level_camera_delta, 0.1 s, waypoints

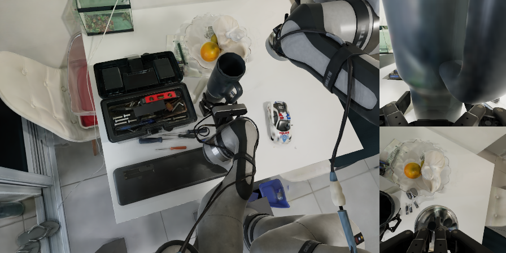R 351 494 468, 12 91 40, 79 -32 51, 8. L 228 827 418, -17 25 95, 98 1 17, 89. Camera 872, 14 94 30, 99 -15 0

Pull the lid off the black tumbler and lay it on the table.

R542520528499503499492 L503497495499501499500
